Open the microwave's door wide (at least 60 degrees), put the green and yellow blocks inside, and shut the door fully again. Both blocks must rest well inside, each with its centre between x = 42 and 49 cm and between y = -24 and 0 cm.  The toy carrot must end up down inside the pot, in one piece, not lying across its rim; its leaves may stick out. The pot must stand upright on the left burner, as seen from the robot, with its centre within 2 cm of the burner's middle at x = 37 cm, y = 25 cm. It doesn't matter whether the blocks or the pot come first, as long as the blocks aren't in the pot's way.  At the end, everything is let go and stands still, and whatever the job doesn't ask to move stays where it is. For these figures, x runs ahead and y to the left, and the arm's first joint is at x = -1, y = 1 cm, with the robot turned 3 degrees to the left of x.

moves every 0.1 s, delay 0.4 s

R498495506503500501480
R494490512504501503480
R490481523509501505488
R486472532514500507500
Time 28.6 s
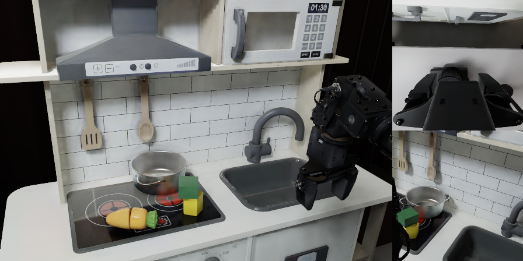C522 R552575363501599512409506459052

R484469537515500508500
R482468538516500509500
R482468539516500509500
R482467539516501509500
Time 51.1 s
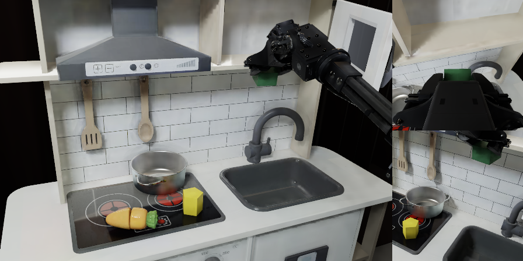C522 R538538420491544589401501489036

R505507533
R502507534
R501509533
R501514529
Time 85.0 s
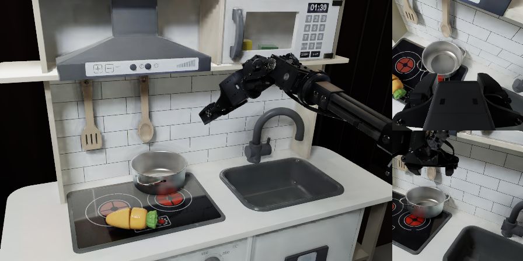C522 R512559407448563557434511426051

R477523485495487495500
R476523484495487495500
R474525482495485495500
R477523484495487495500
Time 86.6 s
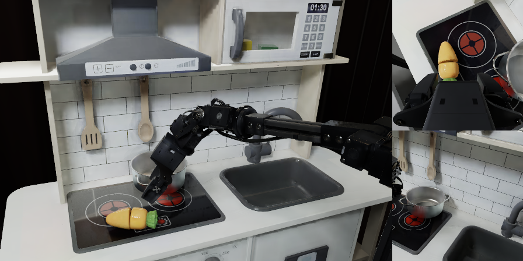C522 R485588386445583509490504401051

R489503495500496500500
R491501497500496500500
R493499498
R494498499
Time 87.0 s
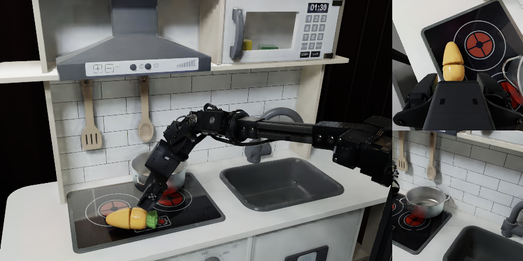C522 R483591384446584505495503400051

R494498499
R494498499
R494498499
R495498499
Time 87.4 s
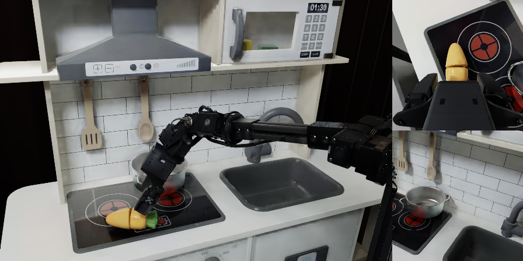C522 R482592384447585503498502400051

R494498499
R494497499
R495498499
R495498499
R494498500
R494498500
R495498499
R495498499
R495498499
R495497499
R495498499
R495498499
R495498499
R495498499
R495498499
R495498499
R497499500
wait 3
R498508500
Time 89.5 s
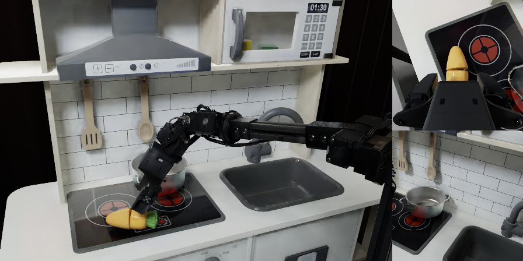C522 R480591383447585503499502400051

R496517500
R495525499
R496530498
R496530497
R497526497
R500516497499500499460
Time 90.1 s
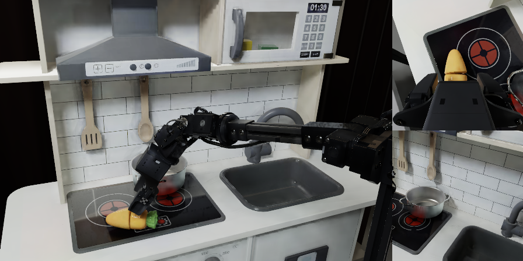C522 R478593384445583503499504400051

R502509497499500499460
R502505498499500499462
R502505499499501499465
R502505499499501499466
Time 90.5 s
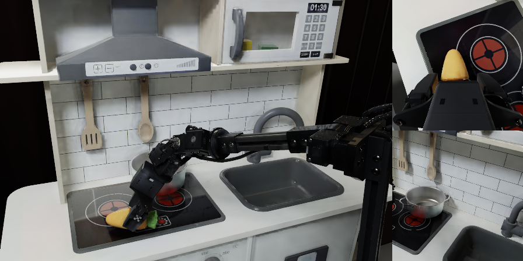C522 R476601384445583503500503400044

R502505499500500499466
R503496499
R503487499
R502476500
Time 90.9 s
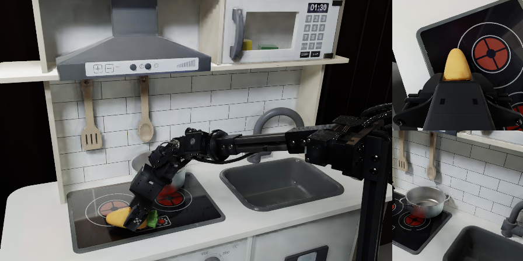C522 R476602384445583503500503400035

R502469501
R501463504
R501464504
R502478503
R502490503
R502497502
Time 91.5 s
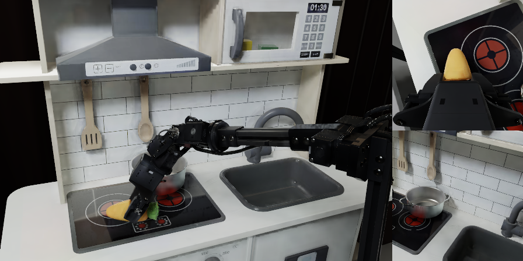C522 R477595383447585499502500400035

R502497502
R502497503
R503497502
R502497502
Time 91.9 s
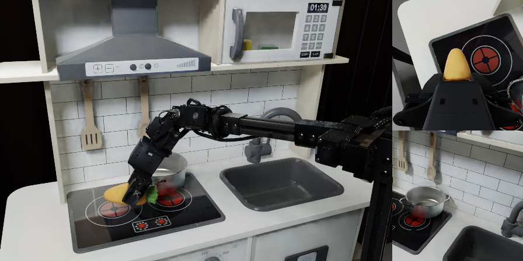C522 R476589383446584500502501400035

R502497502
R503497502
R503498503
R502497503
R502497502
R502497502
R502497503
R503497502
R502497502
R502497502
R503497502
R503498503
R502497502
R502497502
R502497502
R502497503
R502497502
R502497502
R504492510501505501490
R506487517501507501490
R507485526502510502490
R510487534502514503490
R512493540502516503490
R512500542502516502490
R511503536502513502490
R511505536502513502490
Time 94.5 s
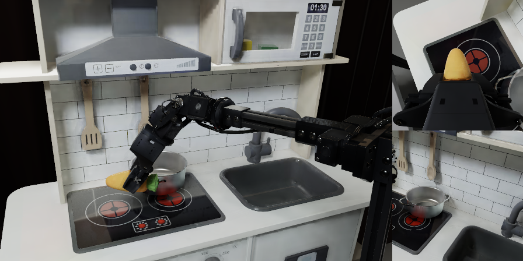C522 R477583388444583504494501400035

R511506538502515503490
R511507536501514503490
R512507536501514502490
R511508537501515503490
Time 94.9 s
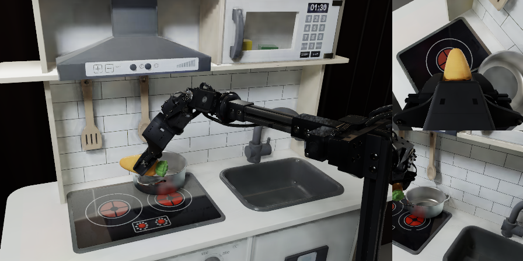C522 R480583400443580515478502402035

R510506528501511502490
R509511521501508501490
R507513518502507501490
R507511513501506500490
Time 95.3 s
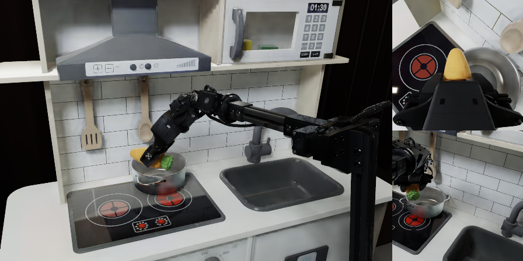C522 R482585413442578525462502408035

R507513507500504500490
R505515504
R506517503
R506516502
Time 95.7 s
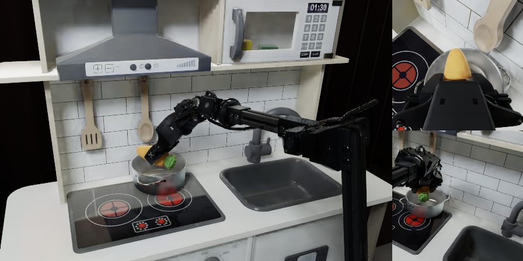C522 R483588420443576532454502411035

R506514502
R505512502
R505512502
R505512502
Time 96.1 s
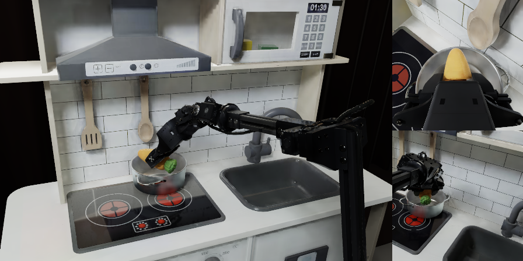C522 R483591422443575534452503413035

R506511501
R506509501498502499514
R506506501499502499511
R505505502499502499509
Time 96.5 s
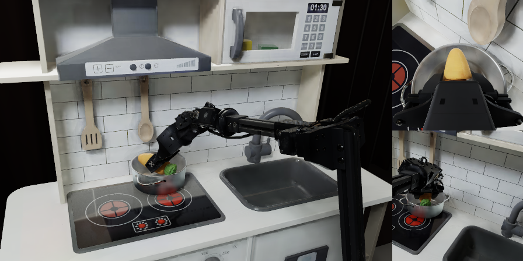C522 R483594422443575534451503413035

R505505502
R505504501
R505504501
R505504501
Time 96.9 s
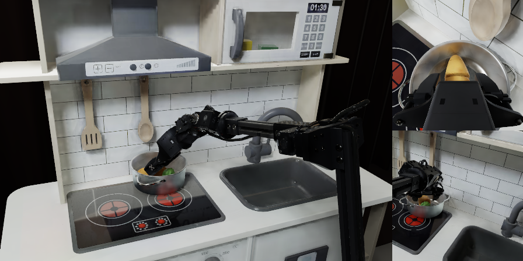C522 R483596422443575534452503413044

R505504502
R506504502
R504504501
R504504501
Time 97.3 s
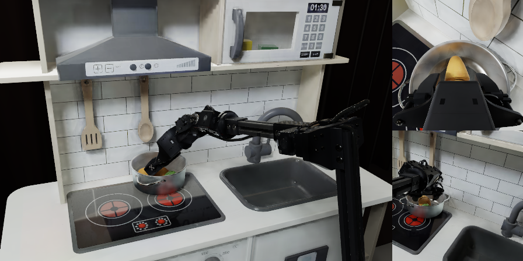C522 R483596422443575534452503413044

R504504501
R504504501
R504504501
R504504501
R503503501
R501502500
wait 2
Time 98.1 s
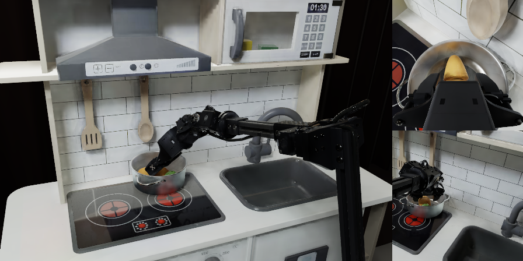C522 R484596422443575534451503413044

hold
R502492499
R504484498
R506474496500502500500
R506465495501503500500
R502466493502507500500
R497470492502510499500
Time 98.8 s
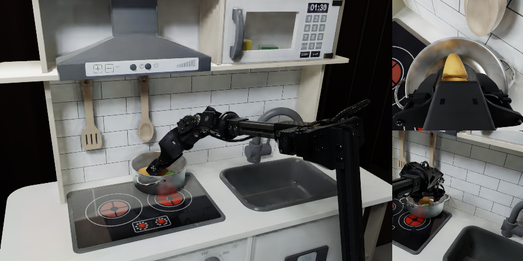C522 R485597422444576533451502413044

R492475488502512498486
R486478484501513498486
R484481483501514498491
R484483484501514498500
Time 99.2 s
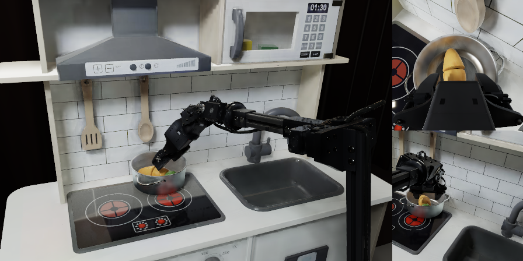C522 R489591420450579536442500419044

R482487486500513498500
R479490489500513498500
R479495495501511498500
R479503498500507498500
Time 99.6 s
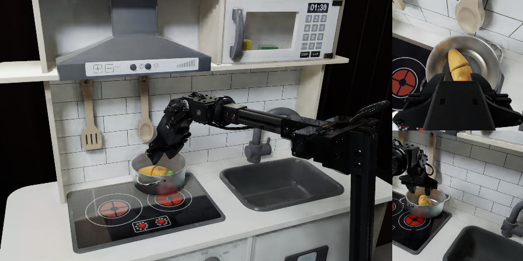C522 R487587416464582544424502435031

R483505500500505499500
R488501500
R490498500501502500500
R490498500
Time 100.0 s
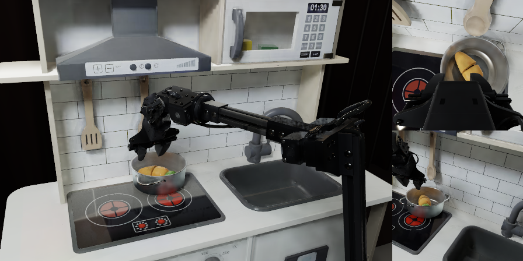C522 R481584413475583550413504450031

R489500500500502500500
R490499500500502500500
R490499501501502499500
R491498501
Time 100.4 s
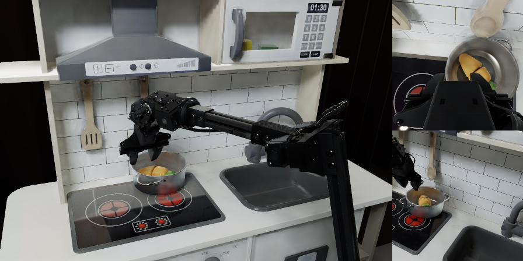C522 R478586414479584550411504455031

R493498499
R495496498
R495493498
R496494498
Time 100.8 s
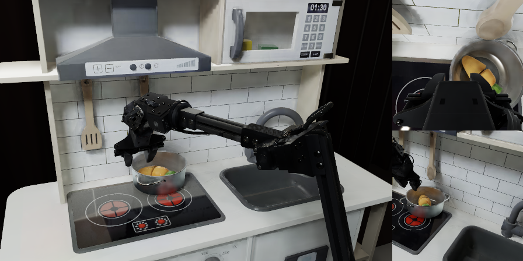C522 R476588414482584550409505458031

R496494498
R496494499
R496494498
R496494498
R496494499
R496494499
R496494498
R496494498
R496494499
R496494499
R496493498
R496493498
R496494499
R496494499
R496493498
R496493498
R496494498
R496494499
R496494498
R496493498
R496494498
R505490496501502501500
R515486494501503502500
R526484494501505502500
R534482495501507503500
R525485500501505503500
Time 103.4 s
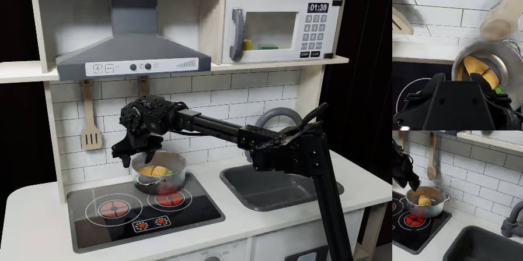C522 R475589414482585550409505458031

R525492509501507503500
R529500514501509503500
R530502515500510503500
R529504517500510503500
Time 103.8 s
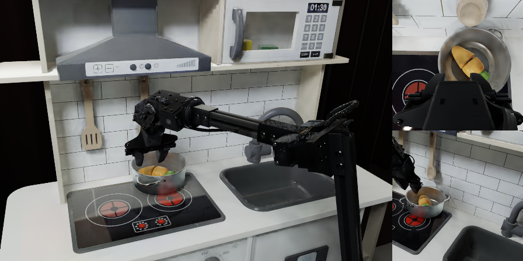C522 R484585412484585550407504463031

R527508519501510504500
R520507514500508503500
R511511511500505502500
R505519510500503502500
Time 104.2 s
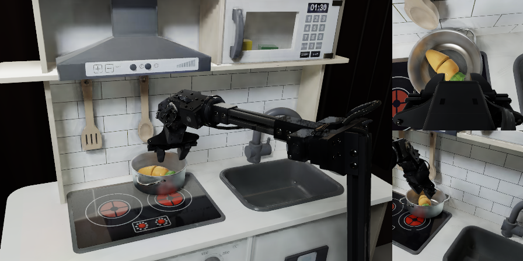C522 R494587417488584552404502473031

R503522507
R502524506
R500513504499501500469
R500504501500500500469
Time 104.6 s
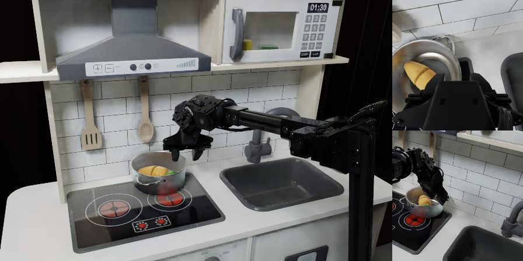C522 R500590423488583555402499481031

R501500500500500500483
R501499500500500500493
R501499500500501500493
R501499500500501500493
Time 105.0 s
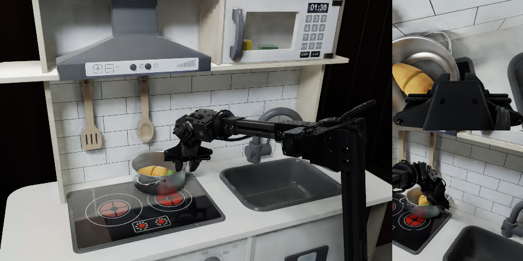C522 R500597425488584554402498482013

R499491499
R498483499
R500478494
R501477490
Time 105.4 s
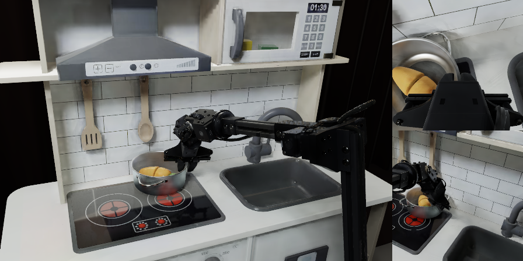C522 R500597425488584554402498482008

R503475484
R505473479503499502493
R502478484503499502493
R498487492502498501493
R497491497
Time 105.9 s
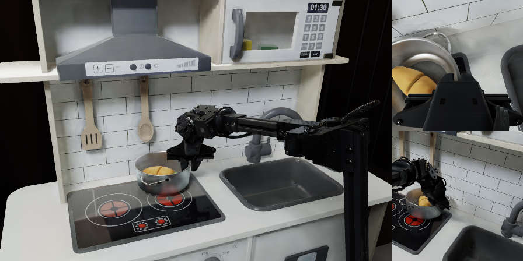C522 R503595423492585552401500485008

R497493497
R497493498
R497492498
R497493498
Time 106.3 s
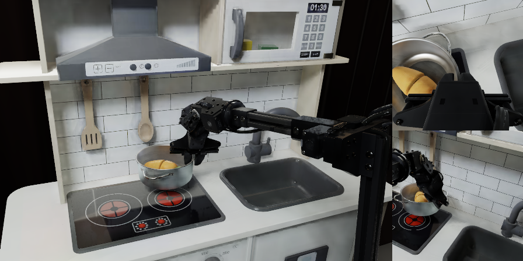C522 R504590419491585553401499485008

R497493498
R497493498
R497493498
R497493498
R497493498
R498495498
R499497499
R499498499
R500498500
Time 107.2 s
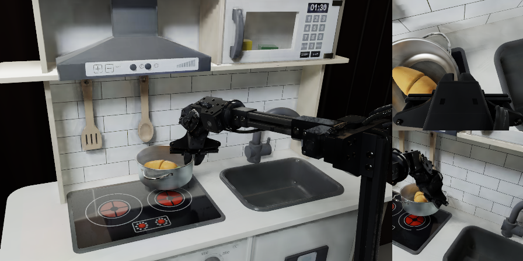C522 R504590419491585553401499484008

R500498500
R499497500
R499497500
R499498500
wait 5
R499499491500498501493
R498499483500497500493
R492499478500495500493
R486501477500493500493
R476501481500491500493
R467502484501490501493
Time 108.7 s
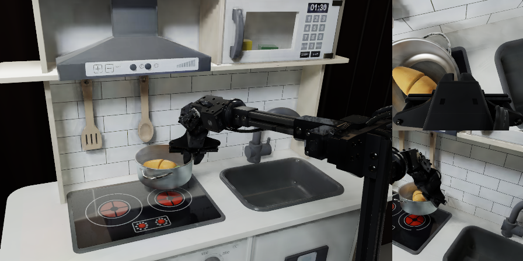C522 R504589417490584553401499483008

R474503490500493501493
R471502493500492500493
R467501496501492501493
R471501497501494501493
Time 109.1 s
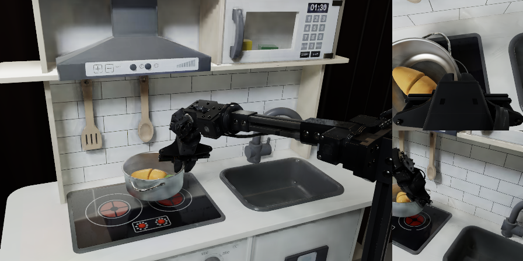C522 R498589408485585551404499473008

R476506496500494500493
R479509498500495500493
R484508499500497500493
R489508500
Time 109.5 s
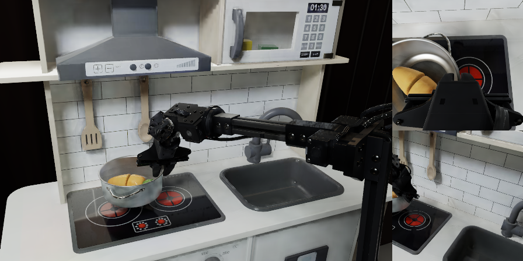C522 R487589405479584550407499464008

R493510502
R495511502
R497510501500499500493
R499510501
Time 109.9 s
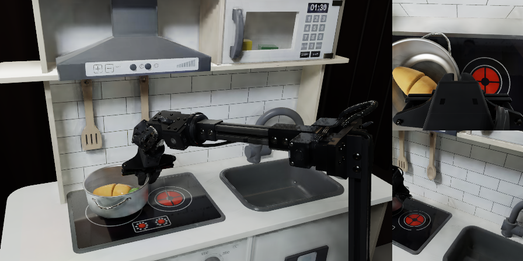C522 R481593403478585548409500459008

R499511501
R500513501
R500513501
R500510501
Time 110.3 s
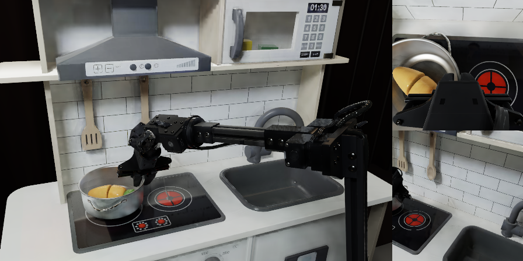C522 R479594404475584549410498457008

R500507501499500499523
R500506501499500499523
R500505500500500499517
R500505500
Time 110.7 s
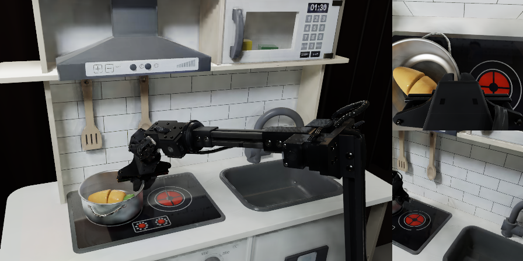C522 R479596404475584548410498457008

R500505501
R500506500
R500506500
R500505500
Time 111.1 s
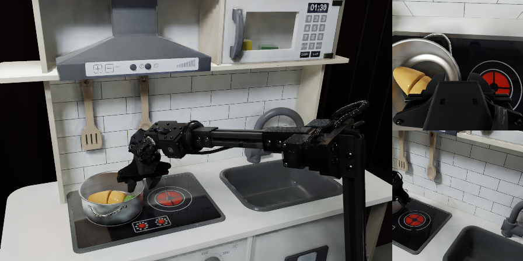C522 R479597404475584549410498457029

R500506500
R501506501
R500506500
R500506500
R500506500
R500506500
R500506500
R501504500
R501503500
R500503500
R500502500
hold
R500502500
R501503500
R500502500
hold
hold
hold
R501502500
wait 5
R501494498
R502487496
R503474494
R503464492
R509460493501500503523
R513461494501499504523
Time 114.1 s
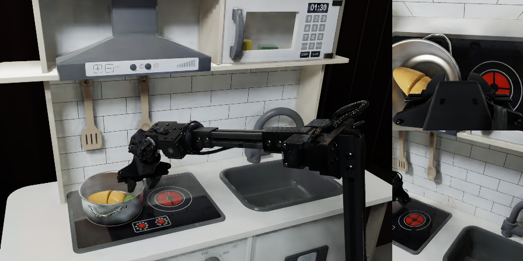C522 R479597404475584549410498457029

R522463497501500503513
R529464499501500503500
R529468501501501503500
R525474501501502503500
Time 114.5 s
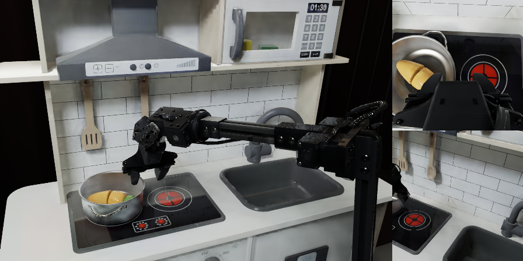C522 R483589401478585548410501457044

R514485500
R507493500
R503497500
R503497500
